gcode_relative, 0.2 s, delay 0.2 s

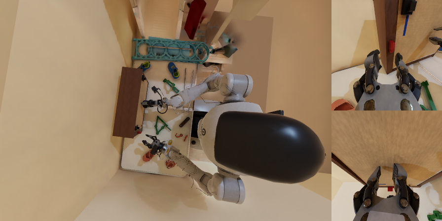R 505 -125 217, 99 14 0, 0 0 -100, 33. L 459 132 193, 92 -38 10, -38 -92 1, 40. Camera 323 -55 1189, 1 -4 -100, -99 -12 0

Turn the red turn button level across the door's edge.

T1 G91 G1 X-26.9 Y-4.9 Z-1.7 A-1.1 B2.4 C0.4 S33.3
T2 G91 G1 X11.7 Y-19.4 Z2.3 A0.0 B0.0 C0.0 S39.8
